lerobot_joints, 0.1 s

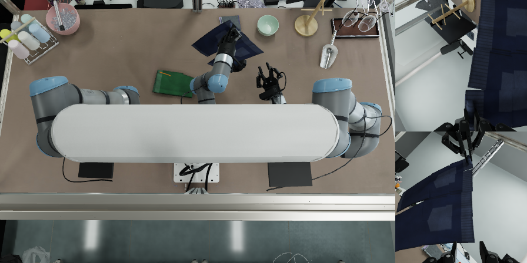R joints 11 -91 101 30 27 -36, 442 -347 302, 94 32 9, 19 -73 66, 41. L joints -18 -157 -89 -119 -35 89, 536 -168 492, 95 -25 -18, 2 64 -77, 12. Camera -143 -22 1530, 20 1 -98, 0 -100 -1
{"right_j1.pos": 11.3, "right_j2.pos": -91.2, "right_j3.pos": 101.0, "right_j4.pos": 30.5, "right_j5.pos": 27.1, "right_j6.pos": -35.8, "right_grip.pos": 47, "left_j1.pos": -18.1, "left_j2.pos": -157.4, "left_j3.pos": -88.8, "left_j4.pos": -119.5, "left_j5.pos": -35.0, "left_j6.pos": 89.3, "left_grip.pos": 13}

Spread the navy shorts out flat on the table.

{"right_j1.pos": 11.3, "right_j2.pos": -91.4, "right_j3.pos": 101.1, "right_j4.pos": 30.2, "right_j5.pos": 27.2, "right_j6.pos": -35.6, "right_grip.pos": 48, "left_j1.pos": -18.1, "left_j2.pos": -157.4, "left_j3.pos": -88.8, "left_j4.pos": -119.5, "left_j5.pos": -35.0, "left_j6.pos": 89.3, "left_grip.pos": 0}
